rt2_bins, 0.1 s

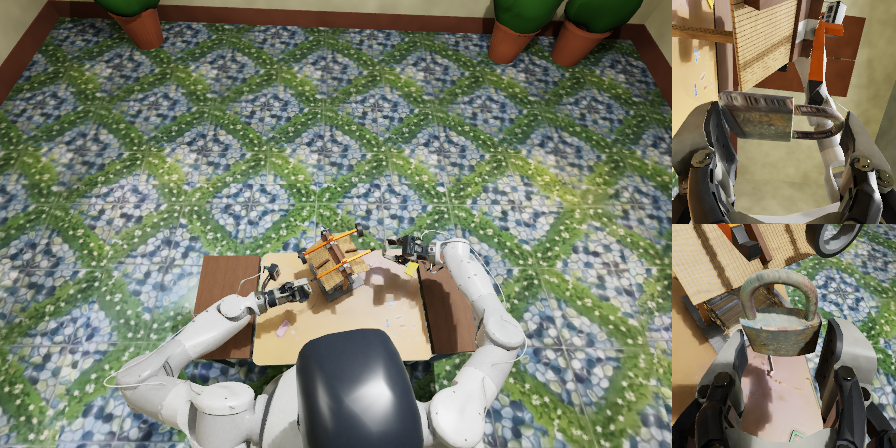R 536 -166 188, 18 94 -28, 98 -14 14, 54. L 382 111 204, 39 -92 -3, 14 3 99, 80. Camera 40 28 1324, 46 -1 -89, 3 -100 2

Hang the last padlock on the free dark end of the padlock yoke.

0 127 130 128 127 128 126 184 128 128 128 128 128 128 138
